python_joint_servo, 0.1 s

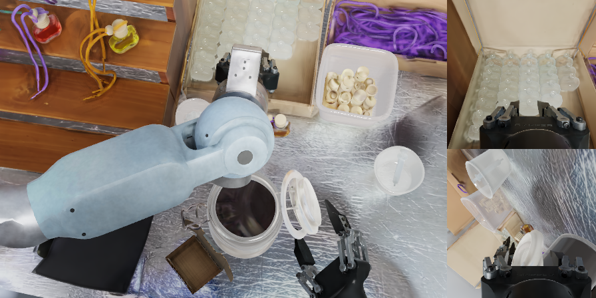R joints -108 71 19 124 133 -4 9, 298 -81 98, 81 44 -40, -58 45 -68, 68. L joints 28 -67 31 -95 -76 21 -67, 556 54 50, 70 3 -71, 4 -100 0, 31. Camera 128 14 1008, 26 5 -96, 20 -98 0
right.servo_j([-1.883, 1.237, 0.336, 2.157, 2.314, -0.062, 0.150])
right.gripper.move(0.068)
left.servo_j([0.496, -1.169, 0.544, -1.650, -1.329, 0.359, -1.178])
left.gripper.move(0.031)

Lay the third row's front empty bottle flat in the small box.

right.servo_j([-1.866, 1.228, 0.321, 2.149, 2.318, -0.048, 0.146])
left.servo_j([0.493, -1.174, 0.547, -1.638, -1.324, 0.356, -1.168])
left.gripper.move(0.030)
